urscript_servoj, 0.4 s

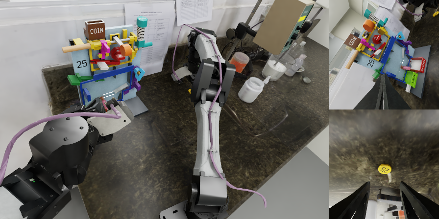R joints -25 157 154 -81 14 -112, 468 -492 60, -2 -26 -97, 100 -6 0, 50. L joints -55 74 29 38 -29 52, 286 -36 244, 89 -43 -11, -33 -48 -81, 0. Camera -34 6 597, 54 -41 -74, -41 -89 20
servoj([-0.4340, 2.7470, 2.6927, -1.4182, 0.2459, -1.9594]) # right
rq_move(111) # right
servoj([-0.9641, 1.2922, 0.5068, 0.6555, -0.5091, 0.9001]) # left
rq_move(255) # left

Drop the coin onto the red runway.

servoj([-0.4412, 2.7548, 2.6088, -1.3038, 0.2474, -1.9470]) # right
rq_move(110) # right
